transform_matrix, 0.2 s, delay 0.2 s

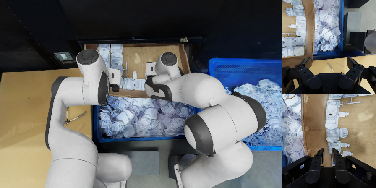R 497 -43 567, 19 6 -98, 98 2 19, 20. L 327 220 756, -1 -1 -100, -100 -1 1, 85. Camera 3 51 1622, 35 1 -94, 0 -100 -1
right matrix: -0.028 0.981 0.191 0.497 0.998 0.016 0.064 -0.043 0.059 0.192 -0.980 0.567; gripper: 0.020
left matrix: 0.007 -1.000 -0.008 0.327 -1.000 -0.007 -0.010 0.220 0.010 0.008 -1.000 0.756; gripper: 0.085

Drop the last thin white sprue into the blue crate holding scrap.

right matrix: -0.134 0.952 0.274 0.539 0.990 0.115 0.085 0.084 0.049 0.283 -0.958 0.517
